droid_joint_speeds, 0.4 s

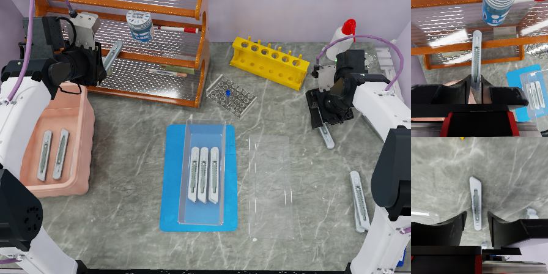R joints -1 123 92 -40 -5 -16, 449 -307 23, 32 9 -94, 27 -96 0, 53. L joints 1 108 96 -33 13 13, 500 292 184, 71 -21 -68, -28 -96 1, 23. Camera 14 -5 845, 42 3 -91, 2 -100 -3

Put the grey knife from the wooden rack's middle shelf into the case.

[0.00, 0.00, -0.01, 0.01, 0.01, 0.00, 0.39, -0.44, -0.72, -0.92, 0.29, -0.38, -0.48, 1.00]
